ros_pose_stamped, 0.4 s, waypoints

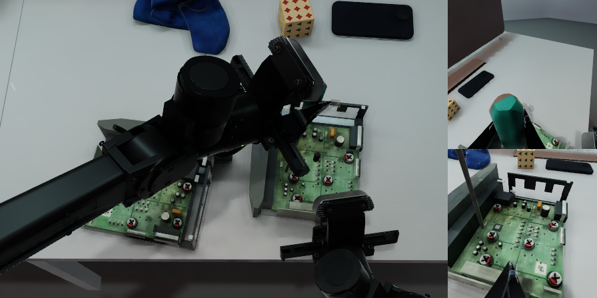R 235 -142 56, 89 13 -44, 14 -99 -1, 0. L 314 -104 267, 41 -85 -32, -90 -44 1, 20. Camera 11 -2 847, 38 2 -93, 0 -100 -2
right_pose: {position: {x: 0.2347, y: -0.1420, z: 0.0562}, orientation: {x: -0.846, y: -0.055, z: -0.530, w: 0.041}}
right_gripper: {position: 0.0000}
left_pose: {position: {x: 0.3135, y: -0.1040, z: 0.2673}, orientation: {x: 0.690, y: -0.429, z: 0.493, w: 0.313}}
left_gripper: {position: 0.0197}

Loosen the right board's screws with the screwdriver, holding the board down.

right_pose: {position: {x: 0.2298, y: -0.1434, z: 0.0466}, orientation: {x: -0.854, y: -0.070, z: -0.514, w: 0.033}}
left_pose: {position: {x: 0.3030, y: -0.1098, z: 0.2713}, orientation: {x: 0.626, y: -0.505, z: 0.458, w: 0.380}}
left_gripper: {position: 0.0000}
